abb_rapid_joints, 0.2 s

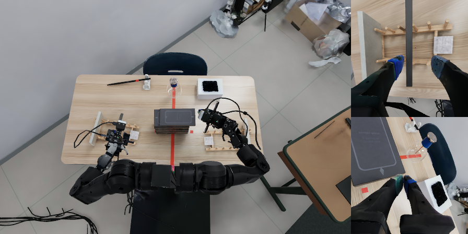R joints 22 64 -42 93 18 28 4, 342 -144 222, 57 64 -51, 81 -36 45, 0. L joints 27 -56 4 116 -32 18 48, 239 281 150, 56 17 -81, -16 -94 -31, 43. Camera -37 -37 1210, 33 1 -94, 1 -100 -1
T_ROB_R: MoveAbsJ [21.6,63.6,-41.8,93.0,18.5,28.0,4.3], vmax, fine, tool0;
T_ROB_R: g_MoveTo 0.0;
T_ROB_L: MoveAbsJ [27.0,-55.7,4.0,116.4,-31.7,17.9,47.6], vmax, fine, tool0;
T_ROB_L: g_MoveTo 43.0;

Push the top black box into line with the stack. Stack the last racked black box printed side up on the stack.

T_ROB_R: MoveAbsJ [23.3,64.1,-43.0,93.3,21.0,28.5,2.5], vmax, fine, tool0;
T_ROB_L: MoveAbsJ [25.6,-56.0,2.3,115.2,-34.9,15.5,47.2], vmax, fine, tool0;
T_ROB_L: g_MoveTo 43.6;
